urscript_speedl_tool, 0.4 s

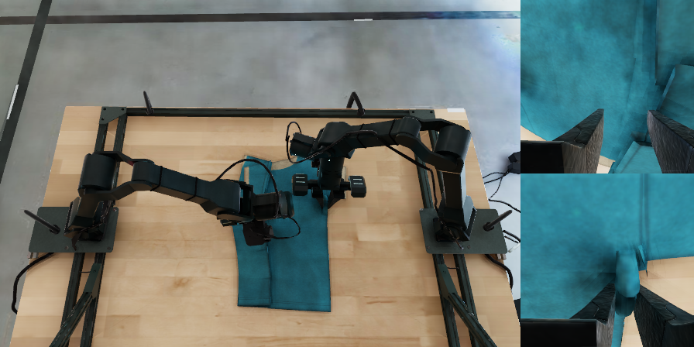R 195 1034 387, 2 92 -39, 100 -4 -4, 12. L 32 1007 367, 36 87 33, -92 38 -2, 31. Camera 1051, 2 91 42, 100 -2 0

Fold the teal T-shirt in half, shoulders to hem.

speedl(in_tool([0.000, 0.000, 0.000, 0.00, 0.00, 0.00]), a=5) # right
rq_move(255) # right
speedl(in_tool([0.001, 0.041, -0.008, 0.33, 0.52, -1.50]), a=5) # left
rq_move(101) # left
